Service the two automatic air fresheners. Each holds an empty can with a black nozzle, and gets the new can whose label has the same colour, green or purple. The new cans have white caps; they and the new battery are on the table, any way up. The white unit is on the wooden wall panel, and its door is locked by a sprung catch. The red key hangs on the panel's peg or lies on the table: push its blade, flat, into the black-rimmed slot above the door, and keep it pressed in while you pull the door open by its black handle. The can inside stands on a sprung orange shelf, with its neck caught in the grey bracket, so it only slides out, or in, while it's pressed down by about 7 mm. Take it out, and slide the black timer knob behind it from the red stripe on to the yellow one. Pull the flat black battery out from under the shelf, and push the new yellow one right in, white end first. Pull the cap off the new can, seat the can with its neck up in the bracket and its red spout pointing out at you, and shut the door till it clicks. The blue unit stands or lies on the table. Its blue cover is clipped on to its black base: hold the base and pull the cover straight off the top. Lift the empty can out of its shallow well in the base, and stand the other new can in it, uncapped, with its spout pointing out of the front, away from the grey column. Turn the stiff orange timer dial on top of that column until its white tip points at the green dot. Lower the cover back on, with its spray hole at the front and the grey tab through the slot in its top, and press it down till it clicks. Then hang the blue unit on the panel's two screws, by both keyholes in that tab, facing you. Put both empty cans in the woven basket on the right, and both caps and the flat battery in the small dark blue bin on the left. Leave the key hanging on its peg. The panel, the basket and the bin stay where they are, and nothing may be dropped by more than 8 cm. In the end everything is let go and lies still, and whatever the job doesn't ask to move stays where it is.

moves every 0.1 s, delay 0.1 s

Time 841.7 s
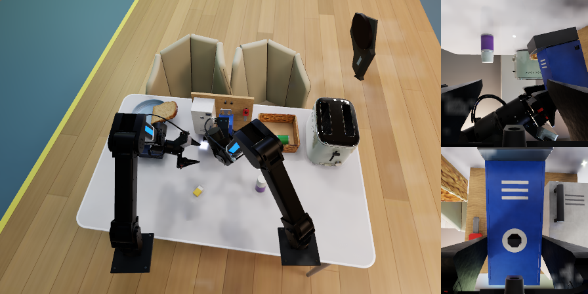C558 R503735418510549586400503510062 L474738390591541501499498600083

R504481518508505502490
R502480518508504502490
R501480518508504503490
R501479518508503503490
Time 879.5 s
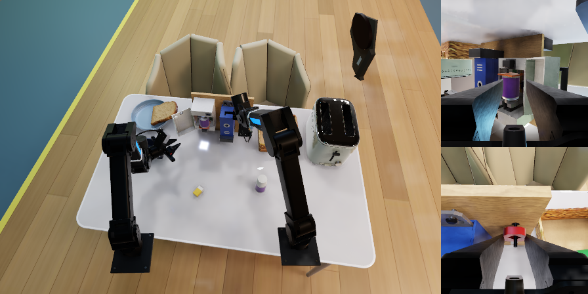C558 R525729439510571570599499486028 L450750410567532566430502571029

R501505502 L517495495503483500507
R501506503 L520498497502478500507
R501505503 L527501505501476500507
R501503502 L527500515501475500500
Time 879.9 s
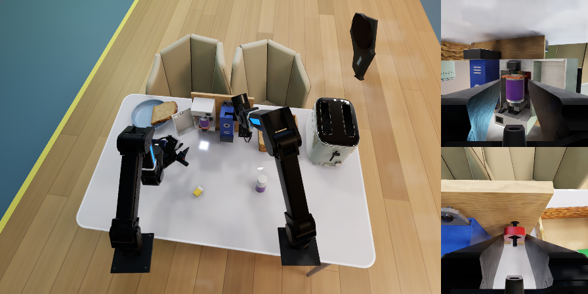C558 R525730439510571570599499486028 L459751408554532578418500557036

R500503501 L520499525501475499500
R500503501 L515500528500477499500
R500503501 L511502523499482499500
R500503501 L506503519499485500500
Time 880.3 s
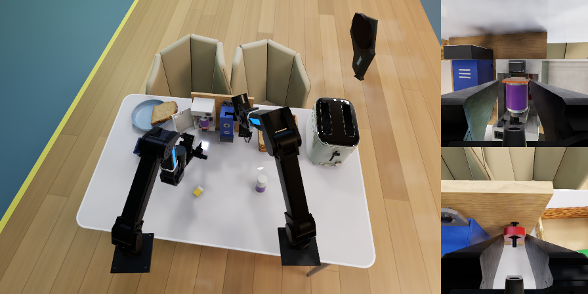C558 R525730439510571570599499486028 L472751417532531590406500534038

R500502501 L504503517499487500500
R500502500 L502501515499489500500
R500502499 L503501511500492500500
R500502499 L501501509500493500500
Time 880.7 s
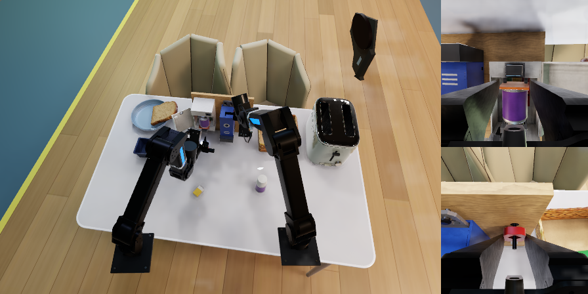C558 R525730440510571570599499486028 L475752423522532592403500524038

L500501507500494500500
L499499507500494500500
L499499507500494500500
L500499506500494500500
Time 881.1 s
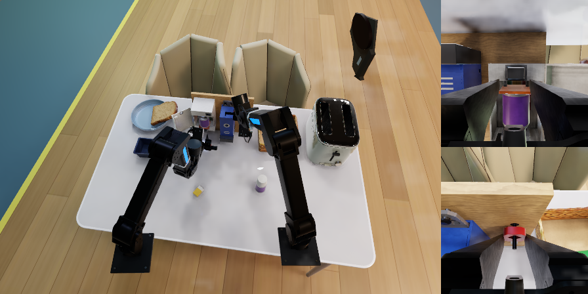C558 R525730440510570570599499486028 L476753426517533593402499518038

L500500506500495500500
L498500503501496500500
L496499501501497500500
L496498501
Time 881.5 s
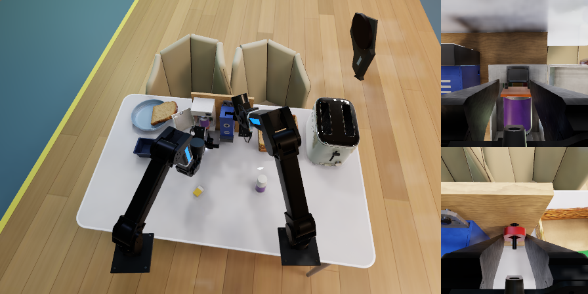C558 R525730440510570570599499486028 L477753427515533593401499516038

L497496501
L497497501
L496497501
L498497501
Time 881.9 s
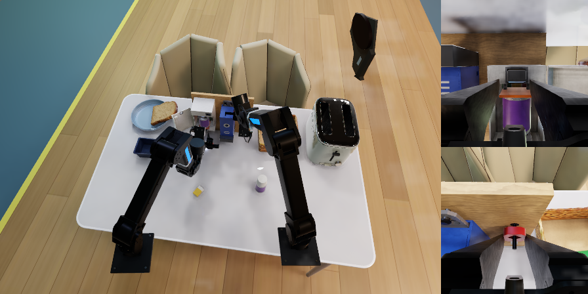C558 R525730440510570570599499486028 L477753428514533594401499515038

L498498500
hold
hold
hold
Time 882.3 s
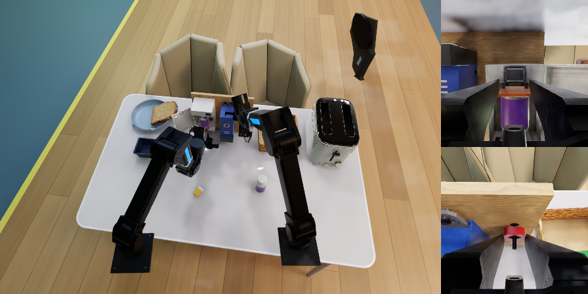C558 R525730440510570570599499486028 L476753427513532594401499514038

hold
R500501500499500499515 L502503513
R500501500499500499515 L503506525
R499489489500500500513 L502509519
R497472482 L499511507
R495470486503501501500 L500508502
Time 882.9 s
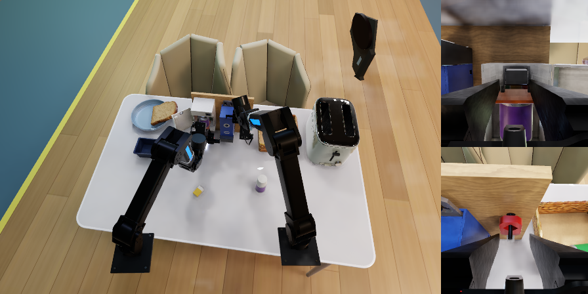C558 R526730434511573567599497487042 L477754435512531594401500513038

R496475493506507507500 L500505500498501501461
R499484494507513512500 L501505499499501500461
R498483495508516516500 L500505491499501500474
R496479497510516518500 L499504482499501500474
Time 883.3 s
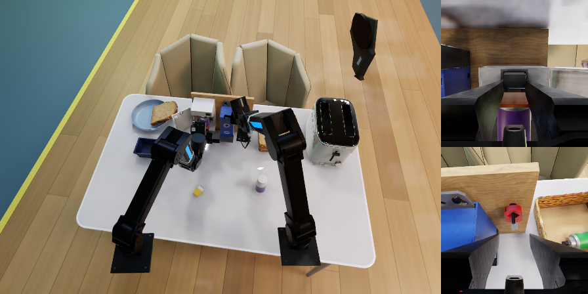C558 R525726430511572569597508476042 L477754434513531594401500513026

R494479497510516518500 L498505476498500501474
R494481497510516518500 L498505474
R494481497510517518505 L494504471497502502490
R493481498510517518505 L489502470497504503490
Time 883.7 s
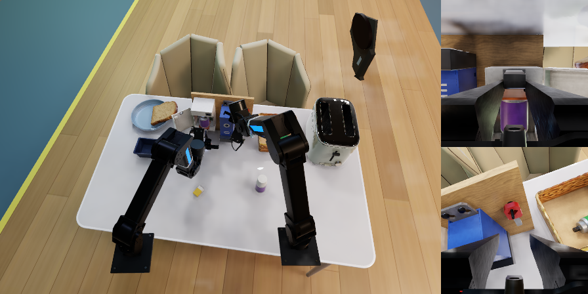C558 R523723426510568573587529460044 L475757423513535593401499514026

R492482498510516519505 L482492482496509505490
R491483498510516519500 L474488491494513508490
R491484499510516519500 L468490494492515510490
R489484499510516520500 L470495491490517511490
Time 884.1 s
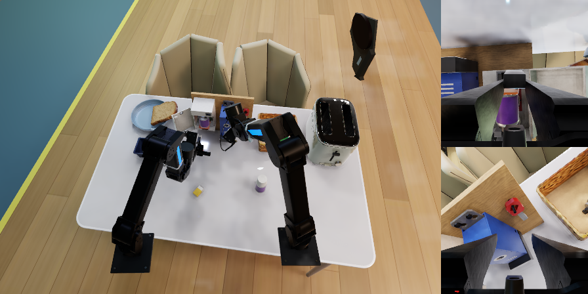C558 R521721424511565576573546450048 L467754418519541589403493524026

R487485499510516520500 L472497489489518511490
R486485500510516520500 L473496489489518511490
R484487501510516521500 L472497489489518511490
R483491501510516521500 L471498489489518511490
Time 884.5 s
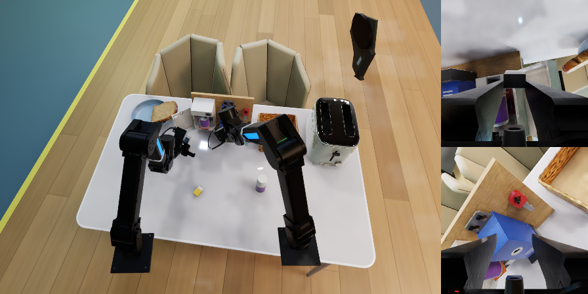C558 R515719422512560579549566443048 L452751415529557576412484545026

R480494502510515521505 L471499490488518511490
R478493503510514521505 L472499492488518511490
R478492504510514522500 L472499493488519510490
R478492504510514522500 L472500493488519510490
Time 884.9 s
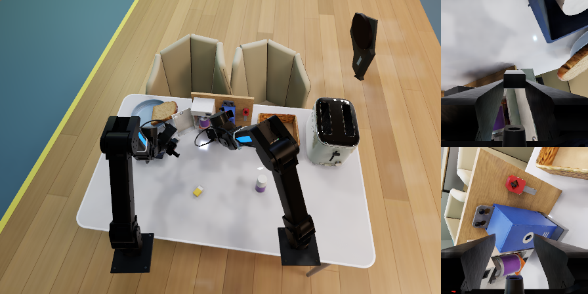C558 R508721420512556582524578442052 L439750414533572561426480564026

R478493503510514523500 L472501494488518510490
R478492503510514523500 L472501495488518509490
R479492503510514523505 L472502496488518509490
R479492504510514523505 L472505495486518508490
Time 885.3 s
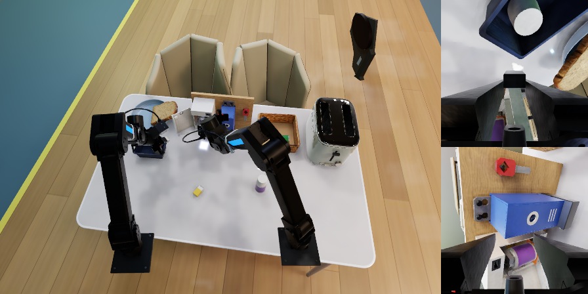C558 R500723419512553584496585447054 L426749415532583545443479579026

R478493503510513523500 L472506496486518509490
R478493503510513523500 L471506497486518509490
R479492503510513524500 L470506497486517509490
R480492503510513524500 L470505497486517509490
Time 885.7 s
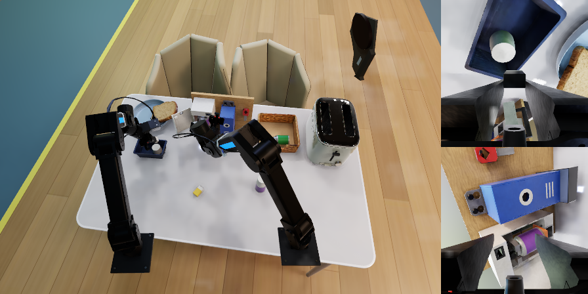C558 R492725419512549587469585457057 L413750418527593527463485591026

R481493504510512524500 L471505496486516508490
R482494505510512524500 L472506496485516508490
R485494506509512525505 L480513493487513507490
R487494507509512525505 L488519489489509506490
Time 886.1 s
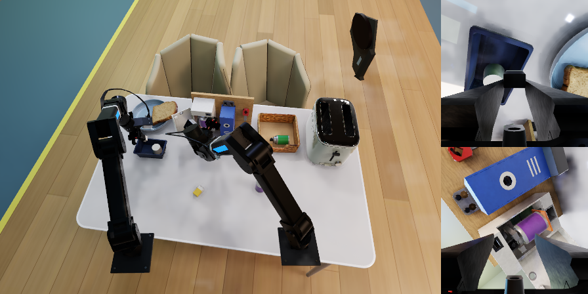C558 R486728419512545589444577469059 L400752422516598511481492598026

R488495508509511525500 L497525490492505504490
R489496509510511524500 L501528493495502504490
R490496509510511524500 L504524495496501503490
R491496509509511525500 L502519497498501503490
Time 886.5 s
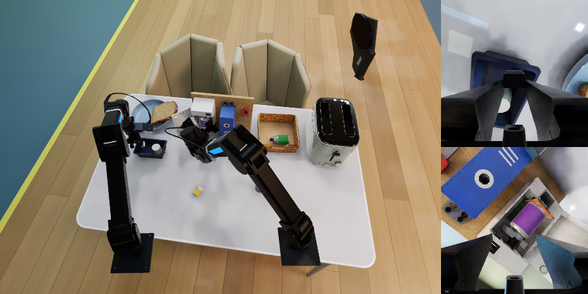C558 R482731420512541591423562482061 L399761420509599505486497599026

R492496510509510525500 L501512496
R493496511509510525500 L498506496
R494497511509511525500 L498504496498499500514
R495497511509511525500 L498504496498499500513
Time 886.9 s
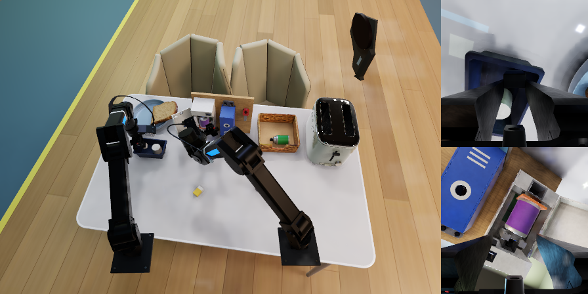C558 R479734423511538592410543493061 L400763420509600504487497599027

R496497511509510523500 L499494496498499498510
R497496510508508520500 L502485495498500495500
R498494509507507517500 L504481495499500493500
R499491507506506512500 L504485496499501494500
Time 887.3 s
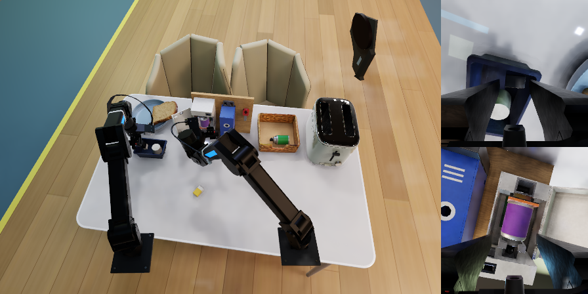C558 R477737425511534593402520505061 L398760420509599505485497599038

R500492507505505510500 L505488496499501495500
R501493507505505510500 L506490494498501495500
R500493506505505509500 L506489495498501495500
R500493506505504509500 L505489496499500495500
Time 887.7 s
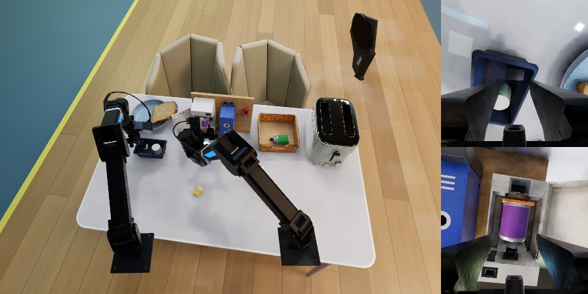C558 R476738426512533594401511509061 L398756420511599505485497599038

R501492506505504508500 L505489496499500495500
R500492506505504508500 L505490496499501495500
R500492506505504508500 L506490496499501495500
R501492505504504507500 L505491497499501496500
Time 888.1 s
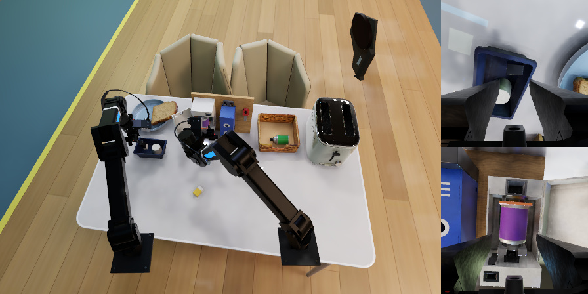C558 R476738427512531594401505511061 L398754420514599505485497599038

R501492504503504505500 L505494497499501496500
R501491504503503504500 L505497496498500496500
R502492504503502503500 L505498496498500497500
R502492503503502502500 L505500495498500497500
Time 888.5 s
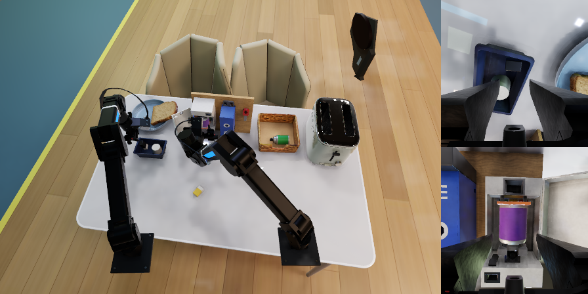C558 R476738427512531594401502512061 L398751421514599506485496599038

R501492503503502502500 L505502494498500497500
R501494502502502501500 L504501496498500497500
R500495502 L502498499
R500497501
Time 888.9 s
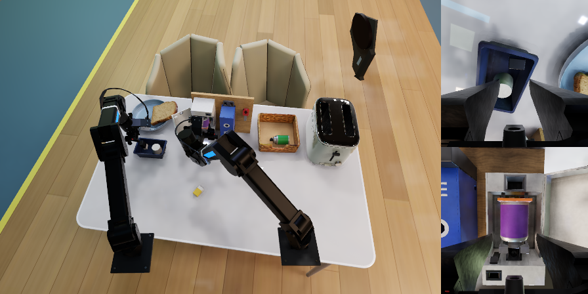C558 R476737428513529595401501514061 L399751420517598505485498599038

R500498501 L501502498
hold
hold
hold
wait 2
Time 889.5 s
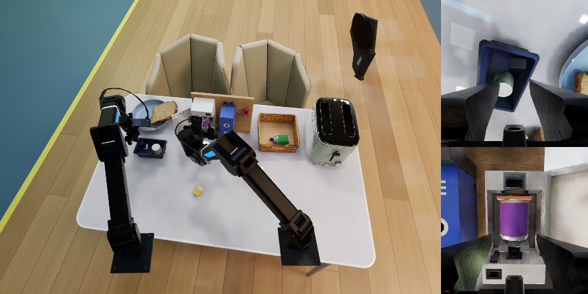C558 R476736428514529595401500514061 L399752419517598504485499599038

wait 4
R501503510
R502505520
R505509524
R504512524
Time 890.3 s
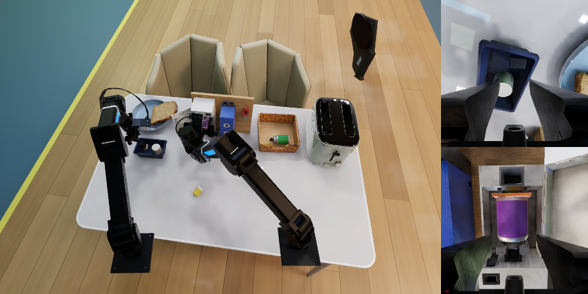C558 R478737435515528595401498516061 L399752419517598504485499599038

R501510515
R499507507
R496505501499498499460
R496504500499498499460
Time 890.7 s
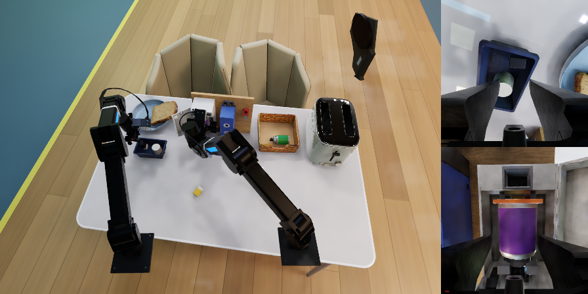C558 R478738439515528595401498516047 L399752419517598504485499599038

R499504499499499499460
R500504499499499499460
R500504499499499499460
R499511499
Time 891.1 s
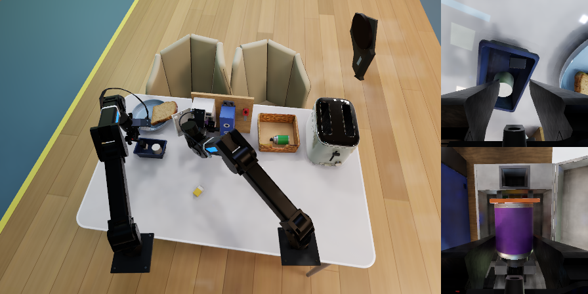C558 R478738439514528595401499515047 L399752419517598504485499599038

R499517499
R499515499
R500508499
R499507496
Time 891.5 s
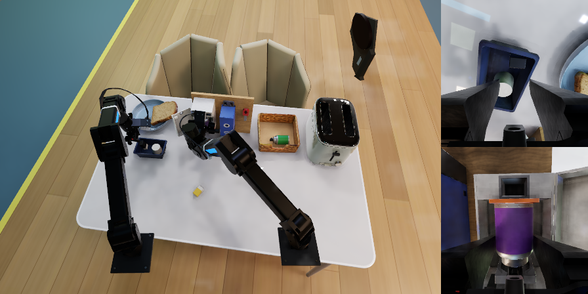C558 R478741439515528595401498516047 L399752419517598504485499599038

R499507494
R498507485
R496507477498499498490
R495507473498499498490
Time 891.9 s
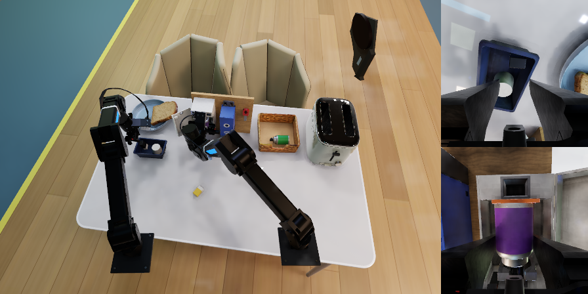C558 R478741436515527595401498516047 L399752419517598504485499599038

R495506473498498498490
R500504469496498498490
R505501466495498499490
R518503474492499499490
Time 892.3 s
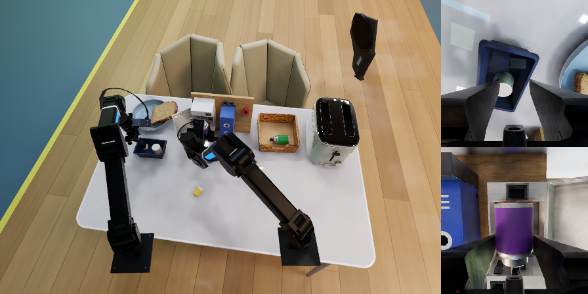C558 R478742424513530594401501514047 L399752419517598504485499599038

R530501487492499501490
R536495496493500504490
R526493500496501504490
R523495497495499503490
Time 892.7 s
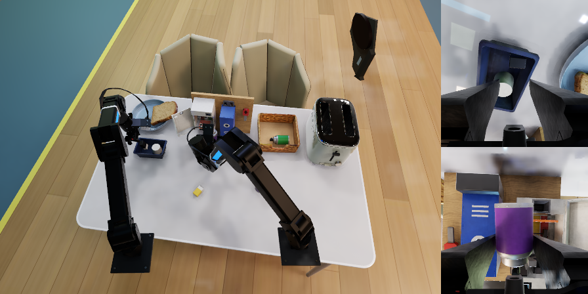C558 R491744420514541590401503514047 L399752419517598504485499599038

R525497493493498503490
R532497494493499503490
R525496498496500503490
R523496499495499503490
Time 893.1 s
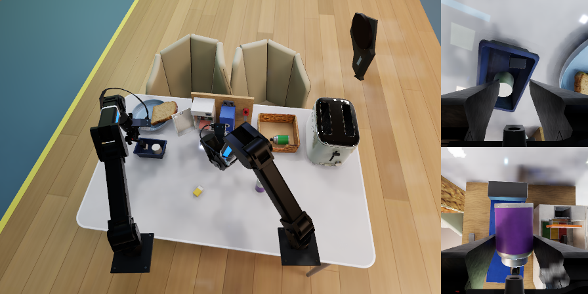C558 R503745417513550586401503513047 L399752419517598504485499599038

R527496499494498503490
R534496501493499503490
R523496502496500501490
R520496503495498501490
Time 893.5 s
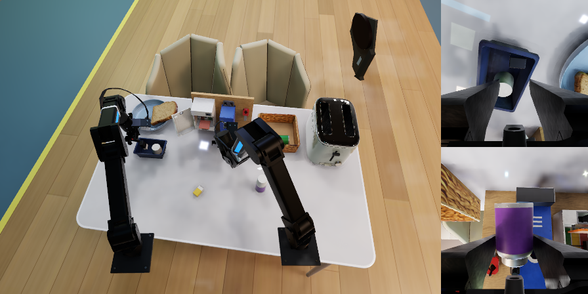C558 R515746416512558581401502513047 L399752419517598504485499599038

R524497505494497502490
R535497508493498502490
R537498511493499501490
R532497512492497501490
